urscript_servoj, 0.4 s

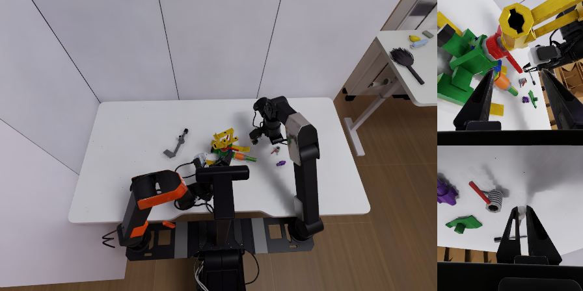R joints 18 126 -110 74 -14 -84, 366 -258 41, 3 -25 -97, 98 20 -2, 10. L joints -70 115 -33 -73 40 -64, 266 -38 105, 86 -48 -17, -11 -51 85, 59. Camera -144 24 921, 49 -3 -87, -5 -100 1
servoj([0.3067, 2.2033, -1.9272, 1.2872, -0.2487, -1.4607]) # right
rq_move(228) # right
servoj([-1.2134, 2.0022, -0.5839, -1.2819, 0.6911, -1.1162]) # left
rq_move(94) # left

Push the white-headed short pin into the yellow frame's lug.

servoj([0.3064, 2.2032, -1.9575, 1.3079, -0.2486, -1.4607]) # right
rq_move(255) # right
rq_move(90) # left
